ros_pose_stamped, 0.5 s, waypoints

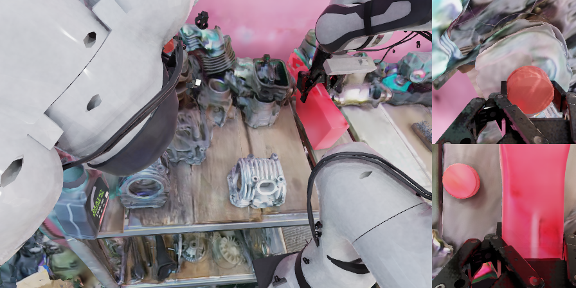R 497 -506 81, -12 1 -99, -6 100 2, 58. L 580 -61 235, 0 0 -100, -89 46 0, 56. Camera -107 -6 698, 59 -21 -78, -21 -97 10
right_pose: {position: {x: 0.4972, y: -0.5062, z: 0.0813}, orientation: {x: 0.032, y: -0.998, z: -0.008, w: 0.060}}
right_gripper: {position: 0.0582}
left_pose: {position: {x: 0.5802, y: -0.0609, z: 0.2348}, orientation: {x: 0.521, y: -0.854, z: -0.002, w: 0.001}}
left_gripper: {position: 0.0561}

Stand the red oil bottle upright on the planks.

right_pose: {position: {x: 0.4249, y: -0.5026, z: 0.1393}, orientation: {x: 0.098, y: -0.969, z: -0.030, w: -0.224}}
right_gripper: {position: 0.0200}
left_pose: {position: {x: 0.5801, y: -0.0610, z: 0.2348}, orientation: {x: 0.521, y: -0.853, z: -0.002, w: 0.001}}
left_gripper: {position: 0.0158}
